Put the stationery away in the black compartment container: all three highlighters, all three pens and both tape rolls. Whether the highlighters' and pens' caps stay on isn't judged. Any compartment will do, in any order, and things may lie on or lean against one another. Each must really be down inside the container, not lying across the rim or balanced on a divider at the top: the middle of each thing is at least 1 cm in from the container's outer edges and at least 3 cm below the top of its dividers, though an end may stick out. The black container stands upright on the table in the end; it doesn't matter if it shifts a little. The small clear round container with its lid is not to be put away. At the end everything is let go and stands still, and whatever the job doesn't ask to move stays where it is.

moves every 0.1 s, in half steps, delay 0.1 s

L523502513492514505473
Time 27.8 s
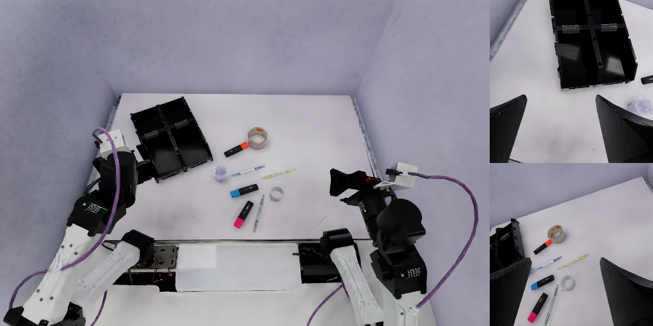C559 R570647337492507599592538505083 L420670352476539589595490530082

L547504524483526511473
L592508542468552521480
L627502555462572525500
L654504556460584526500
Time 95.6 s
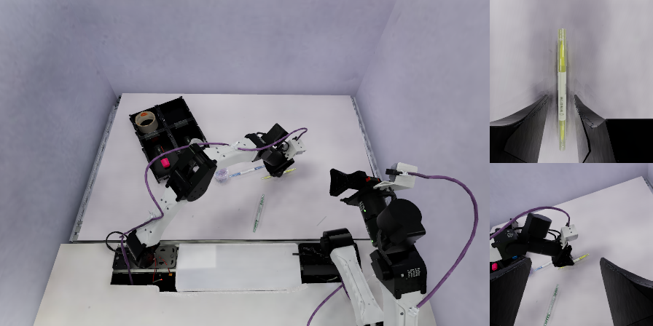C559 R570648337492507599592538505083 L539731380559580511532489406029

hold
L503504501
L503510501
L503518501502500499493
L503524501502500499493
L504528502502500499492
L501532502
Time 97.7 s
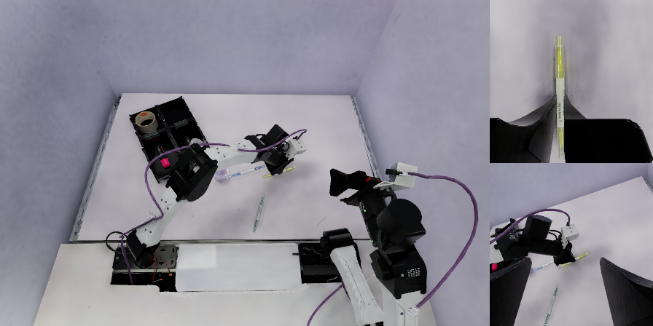C559 R570648337492507599592538505083 L540731381562577514532491406008

L485482488493500507493
L486434485493500507493
L461406502493494507493
L441378520496488505493
L409366555503474498493
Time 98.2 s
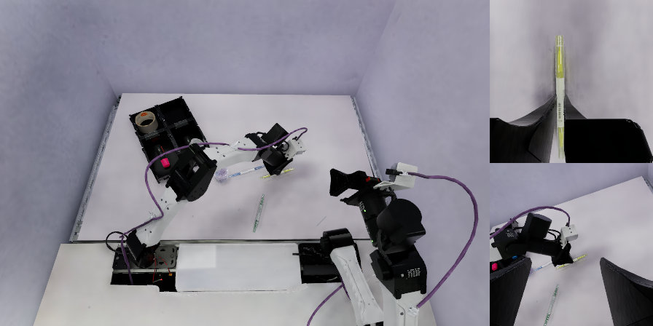C559 R570648337492507599592538505083 L538731380559580511532489406008

L375354587508462495493
L356348609517448489493
L350358613519442490493
L353374608521438491493
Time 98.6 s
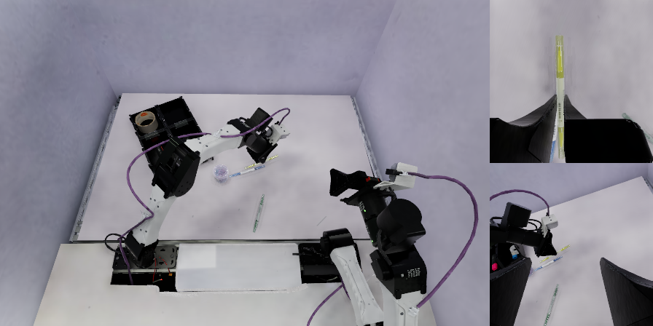C559 R570648337492507599592538505083 L519720390553582519549489413008

L363384605522438493493
L361392606523436492493
L355392607524434493493
L349392609526432492493
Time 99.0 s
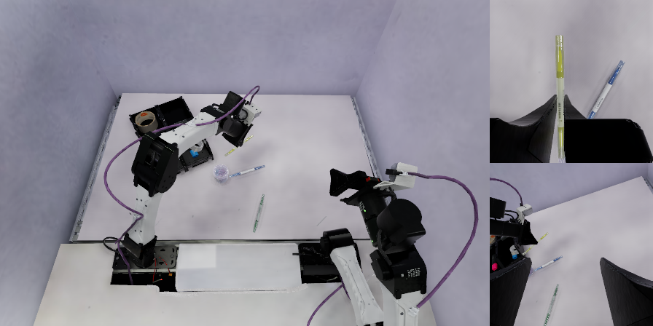C559 R570648337492507599592538505083 L497713403543582537572493431008

L348392612529432493493
L347396610529432493493
L347398610530432495493
L348396614533434495493
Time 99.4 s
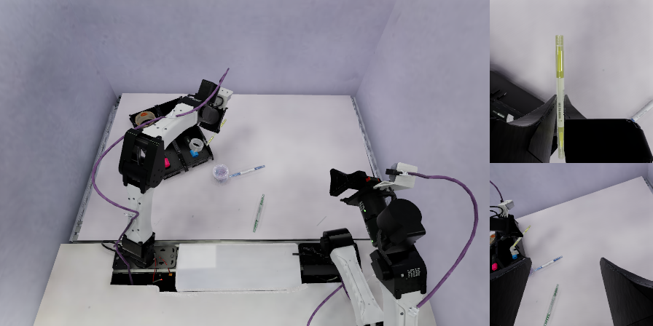C559 R570648337492507599592538505083 L473710417527581552590497457008

L348396622536434496493
L345410621534438497493
L343434618528442499493
L351452608521450498493
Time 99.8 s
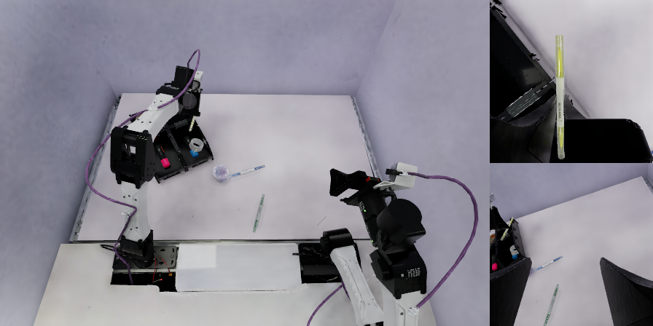C559 R570648337492507599592538505083 L450702432510575565599499486008

L360454600517458501493
L387472576514468500493
L412492555513476501493
L449520529510486501493
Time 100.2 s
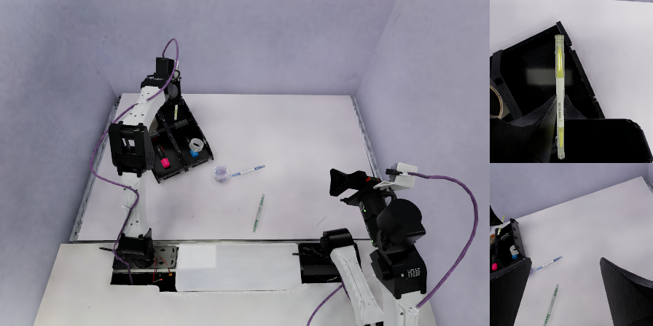C559 R570648337492507599592538505083 L430705446496573568600500506008

L475532524513490501493
L492540520514494500493
L497544521517496501493
L499526524519496500493
